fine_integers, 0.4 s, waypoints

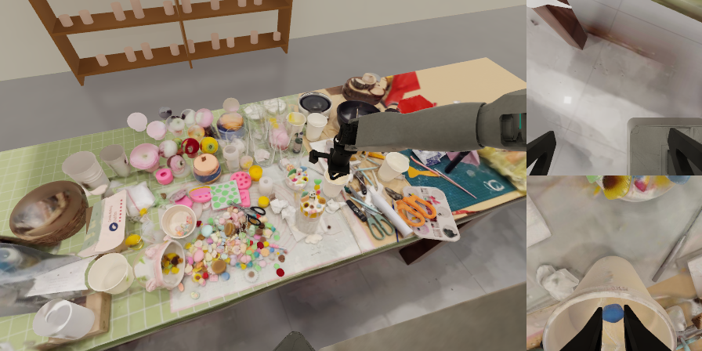R 439 -575 98, 3 2 -100, 64 -77 0, 17. L 327 330 21, 43 0 -90, 0 -100 0, 89. Base. Head -40 54. Camera 182 5 861, 44 -40 -80, -65 -76 2
43864,-57539,9799,-29400,-10728,-563,1675,32716,32973,2092,30656,-30,6850,8901,0,0,0,-6961,9352

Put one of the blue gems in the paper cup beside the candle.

43767,-57529,9662,-29375,-10760,-600,2924,32687,32950,2081,30648,-34,6831,8892,-17,-3,0,-6959,9350
